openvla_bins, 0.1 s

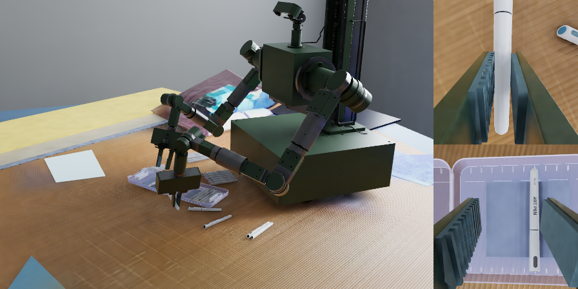R -229 88 2033, -22 97 -3, -85 -18 49, 43. L -153 215 1770, -14 75 65, 94 -11 33, 11. Camera 876, 0 -94 -34

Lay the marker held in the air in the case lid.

128 128 128 128 128 128 126 127 126 127 128 128 128 0
